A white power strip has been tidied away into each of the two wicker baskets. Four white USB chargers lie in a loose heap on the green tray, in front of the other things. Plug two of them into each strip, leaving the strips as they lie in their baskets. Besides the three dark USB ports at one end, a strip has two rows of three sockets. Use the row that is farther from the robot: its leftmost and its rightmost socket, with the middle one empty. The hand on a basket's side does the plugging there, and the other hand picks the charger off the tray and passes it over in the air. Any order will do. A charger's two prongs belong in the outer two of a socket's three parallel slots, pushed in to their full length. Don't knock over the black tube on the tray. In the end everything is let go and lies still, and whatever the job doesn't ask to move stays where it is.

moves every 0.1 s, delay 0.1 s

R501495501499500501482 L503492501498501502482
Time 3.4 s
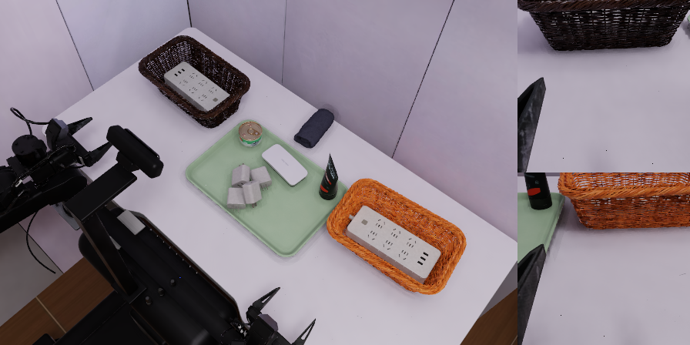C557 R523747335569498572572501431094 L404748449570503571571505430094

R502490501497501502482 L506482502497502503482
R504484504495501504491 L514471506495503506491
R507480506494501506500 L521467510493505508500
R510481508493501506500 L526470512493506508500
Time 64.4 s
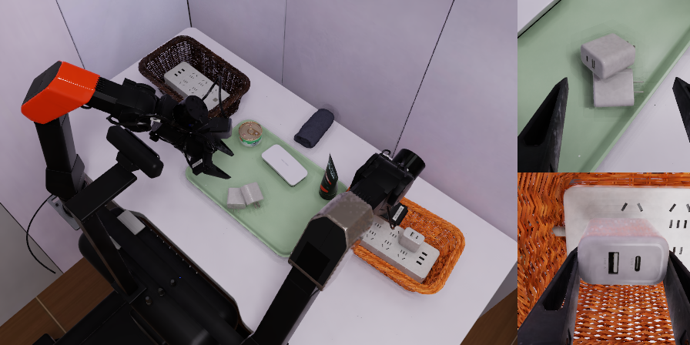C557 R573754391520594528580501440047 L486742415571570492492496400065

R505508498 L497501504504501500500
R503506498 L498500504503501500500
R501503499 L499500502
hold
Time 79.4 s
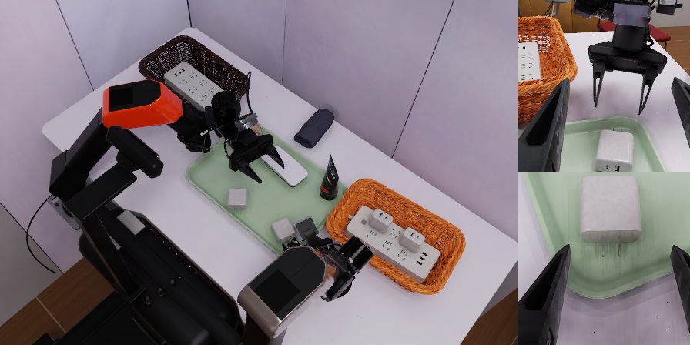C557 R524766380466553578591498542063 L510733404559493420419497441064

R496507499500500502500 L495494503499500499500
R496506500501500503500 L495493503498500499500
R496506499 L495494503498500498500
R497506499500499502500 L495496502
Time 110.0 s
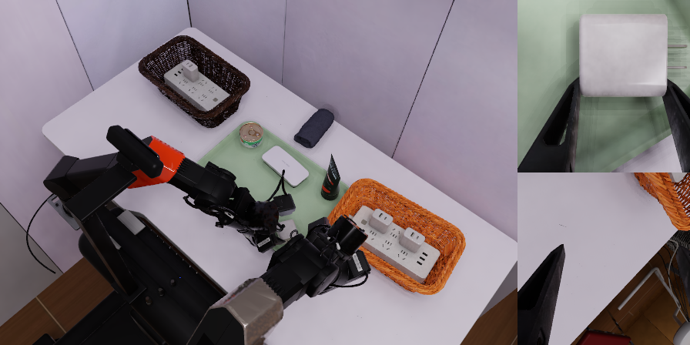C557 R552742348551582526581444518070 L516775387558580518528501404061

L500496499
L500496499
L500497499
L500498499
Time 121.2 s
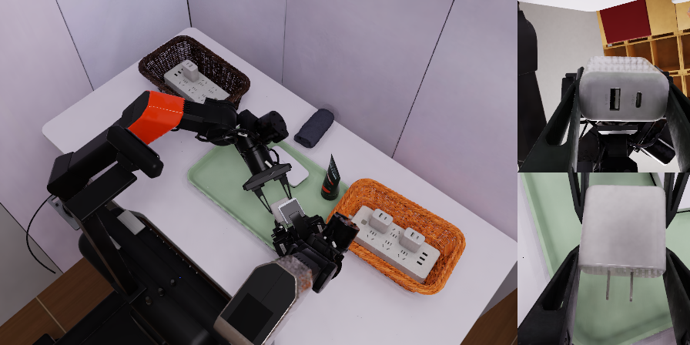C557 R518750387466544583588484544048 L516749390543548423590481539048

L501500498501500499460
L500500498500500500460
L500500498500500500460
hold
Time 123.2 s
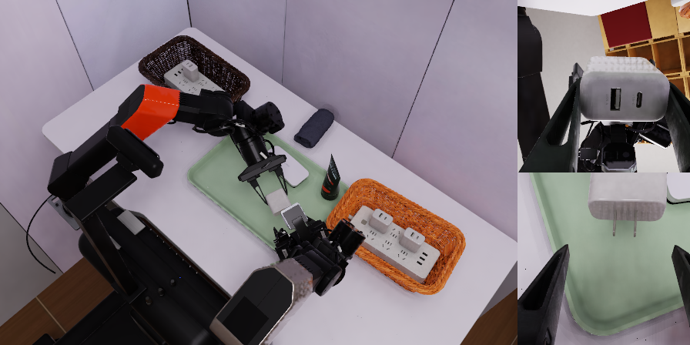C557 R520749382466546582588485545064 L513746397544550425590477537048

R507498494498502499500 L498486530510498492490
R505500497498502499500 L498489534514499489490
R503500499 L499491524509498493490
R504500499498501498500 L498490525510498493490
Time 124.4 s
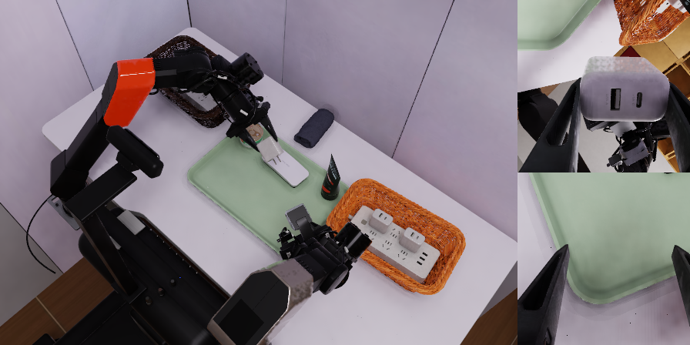C557 R523750379472554579590486542064 L509738428560565453578440517048

R503500499499501499500 L492489524511500495490
R504501498498502499500 L489490529515501496490
R504501498 L491491522511500497490
R504500498498501499506 L491489524512499496490
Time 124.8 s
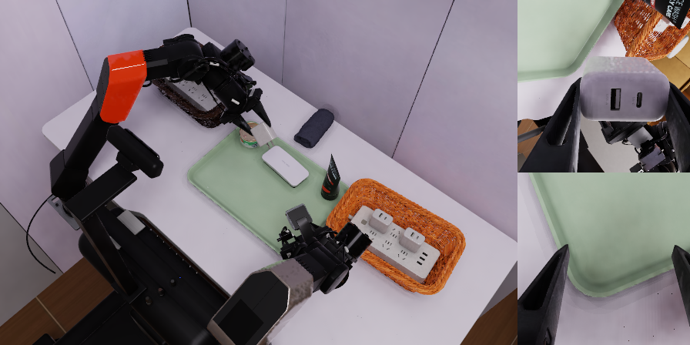C557 R524750378473557578590487541064 L505735438563569464575434506048

R504501498497501499506 L487489528516501497490
R503500499 L489491521511501498490
R503501499498501499500 L488490524511500498490
R504502498497502499500 L484490528516501498490
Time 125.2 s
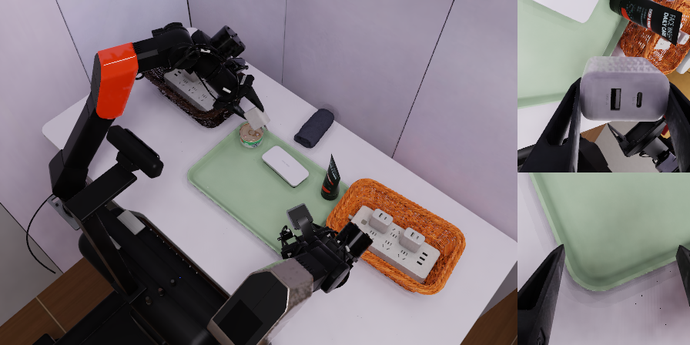C557 R524751377475560576591487540070 L501732447565572476573432491048

R503501499 L487490521512500499490
R503501499498501499500 L485488521512500499490
R504502498498501499500 L481490526516502500490
R503501499 L485491521511501500490
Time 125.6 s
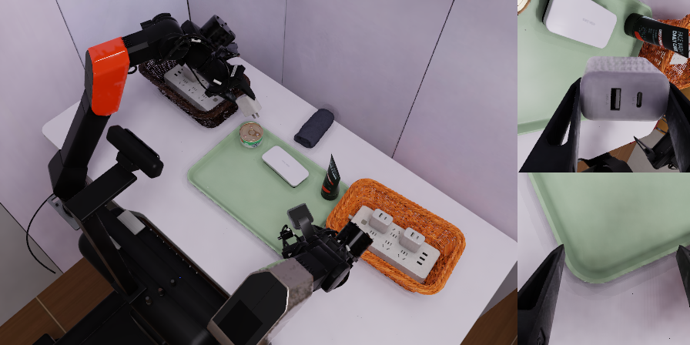C557 R525751377477562575591487539070 L495729455565575487572434478048

R503501498498501499500 L483489521511501501490
R504502498497502499500 L479489524516502502490
R503501499 L484491519512501501490
R503501498498501499500 L482492520512501502490
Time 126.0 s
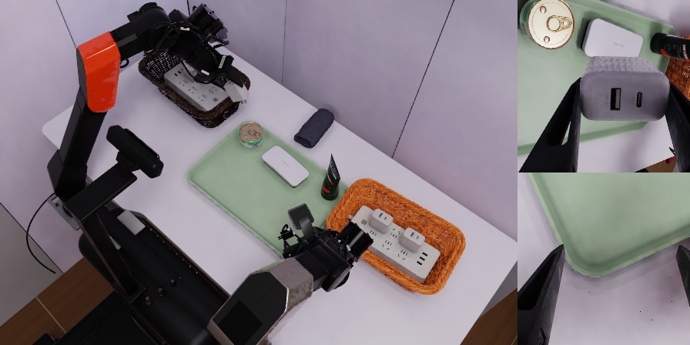C557 R526752376479564573592487538070 L487725465563578501572441464048

R503502497497501499500 L478494525515503504490
R503501499 L484495519510501503490
R503500499498501499500 L487503521510501505490
R503501498497501499500 L486512526514504509490
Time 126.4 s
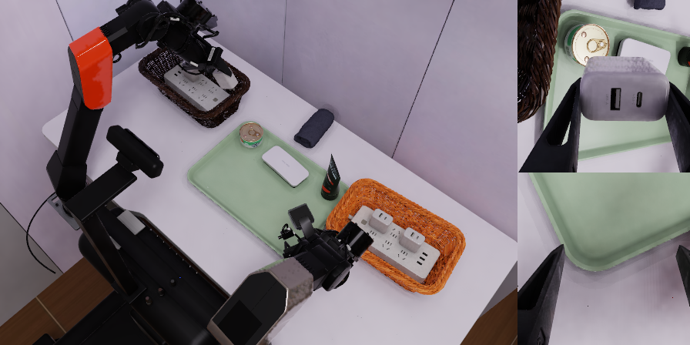C557 R527752375480567572592488537070 L481725472559580510574451453048

R502501499 L490511519508501507490
R502501499499501499500 L493517518506501508490
R503502498498501499500 L493524522508504511490
R502501498 L494523521507503510490
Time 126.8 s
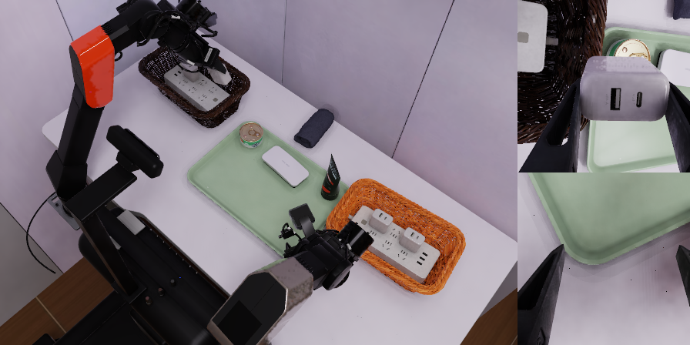C557 R527753374482569570592488536070 L477729480551584519575466443047

R502501498498501500500 L493525522506502511490
R503501498498501499500 L492528523507504512490
R503500499 L493523519505503510490
R502500499498501499500 L492525519504503510490
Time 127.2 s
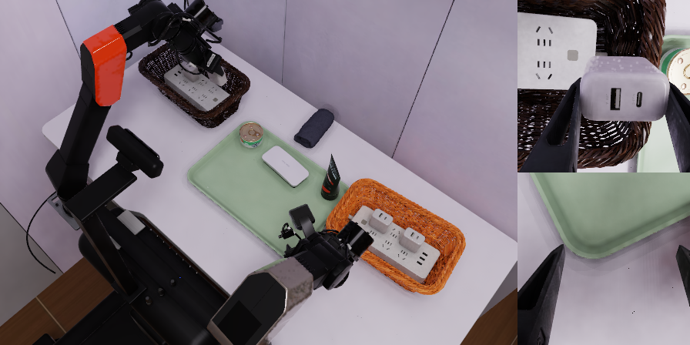C557 R528753373483571569593488536070 L475738488540588524576483437047

R503501498 L491526519504504511490
R502500498498501500500 L491524518503503510490
L494518512502502507490
R502500500 L496516508501501504490
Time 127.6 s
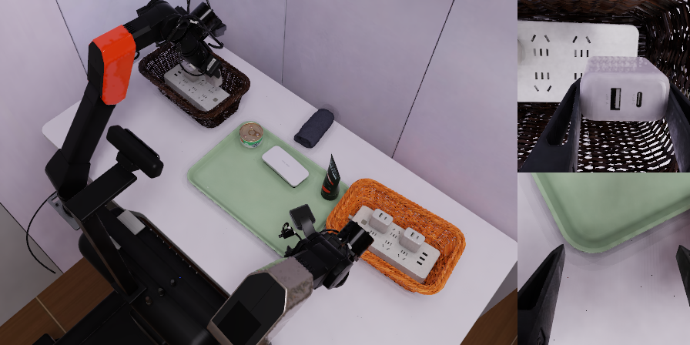C557 R528753373484573567593488535070 L471747495529592527574497433047

R502501499 L497515507500500503490
R502501499499500499500 L496512507
R502501499 L497510507501501502490
L497509505
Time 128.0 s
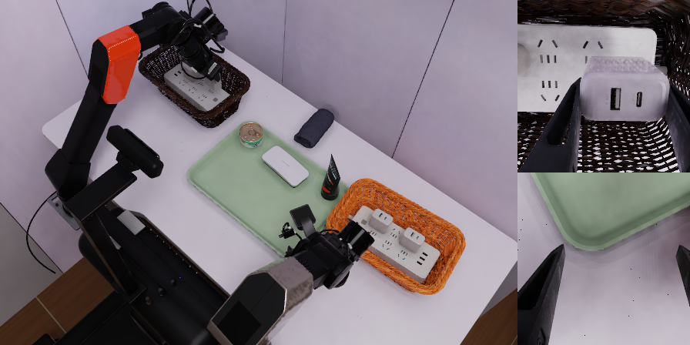C557 R529754372485573566593488535070 L470752497527592527573498432047

L498508504500500502490
R501501499499500500500 L497507504
L497508505500500502490
L498507505
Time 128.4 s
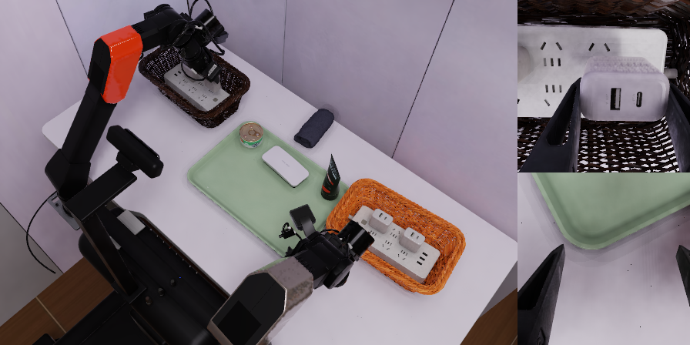C557 R529754372484574566593488535070 L470754498526593527573499432047

L499505503
L499503502
L499501501
hold
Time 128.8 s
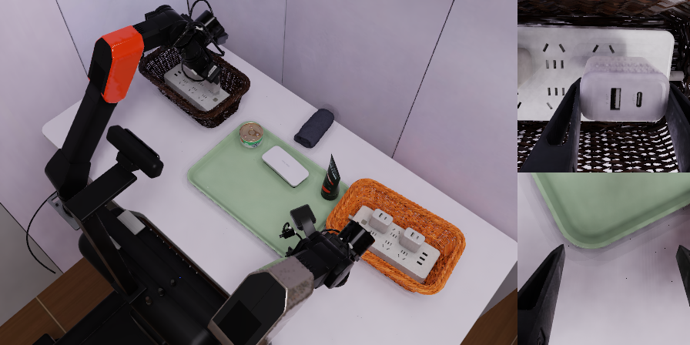C557 R529754372484574566593488535070 L470756498525593526574499432047

hold
hold
L498504502
L497506503
L496506502501500500490
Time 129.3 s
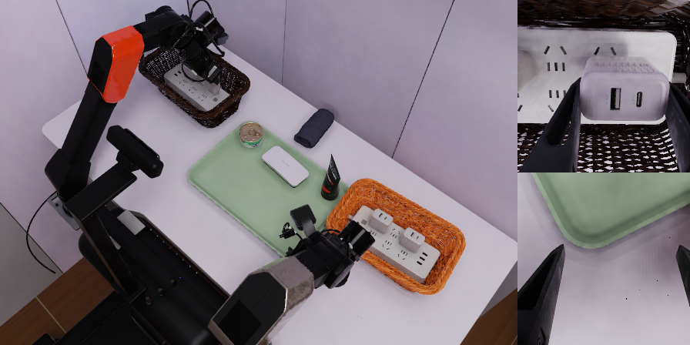C557 R529754372484574566593488535070 L469757499525593527573500432047

L497504501
L497503501
L497502501
L497502502
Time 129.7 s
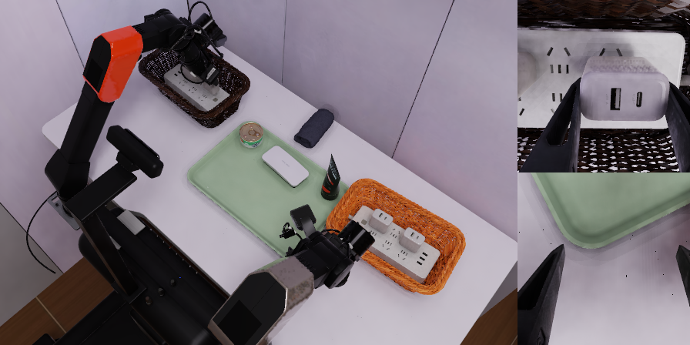C557 R529754372484574566593488535070 L469758499526592528573500432047

L497502502
L497502502
L497502502
L497502502
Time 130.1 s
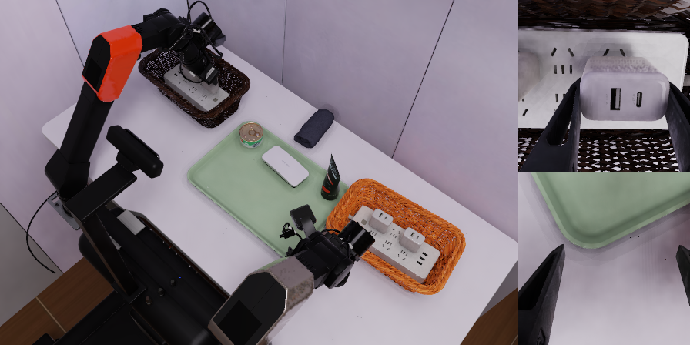C557 R529754372484574566593488535070 L468758500526592528573500432047

L498503501
L499503500
L499502500
hold
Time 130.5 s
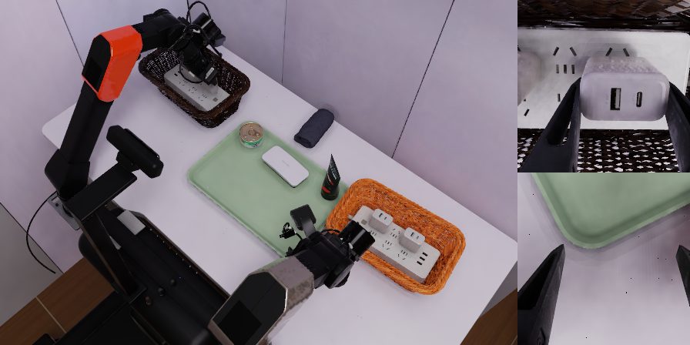C557 R529754372484574566593488535070 L468759500526593528573500432047

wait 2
L500504500
L501506499
L501505499
L501505499
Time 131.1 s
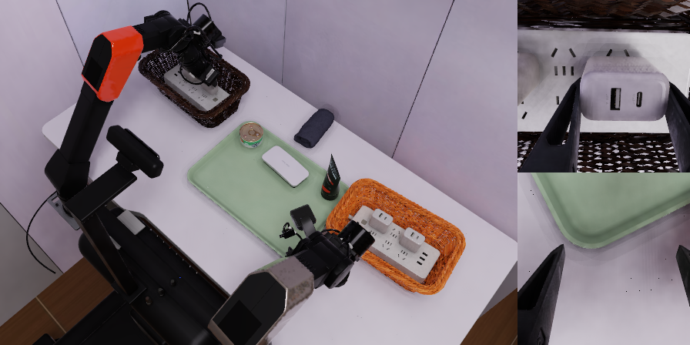C557 R529754372484574566593488535070 L468760500525593528573500432047

L501506499
L501506498
L501502498
L501501498
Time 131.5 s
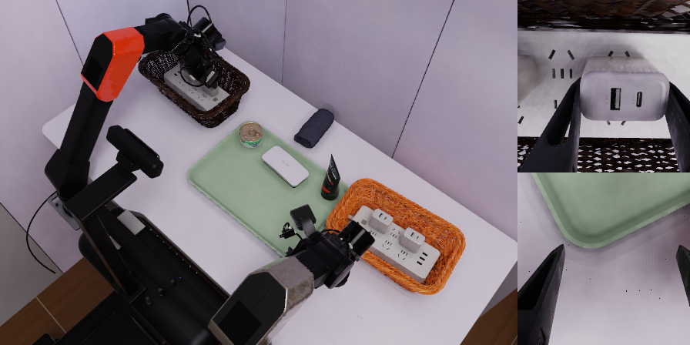C557 R529754372484574566593488535070 L468762500525593528573500432047

L501501499
L501501499
L501501498
L501500498
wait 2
